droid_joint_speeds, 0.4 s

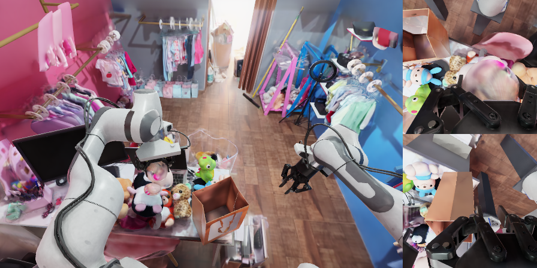R joints 58 -36 -59 -123 -4 91 -113, 392 -265 375, -23 41 -88, -88 -48 0, 32. L joints -25 -26 22 -114 6 78 -28, 360 272 470, -21 -4 -98, -36 93 4, 81. Camera -89 80 1163, 70 4 -71, 8 -100 2

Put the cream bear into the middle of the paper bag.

[0.00, 0.00, 0.00, 0.00, 0.00, 0.00, 0.00, 0.64, -0.12, 0.05, -0.16, 0.02, -0.15, 0.01, -0.07, 0.53]
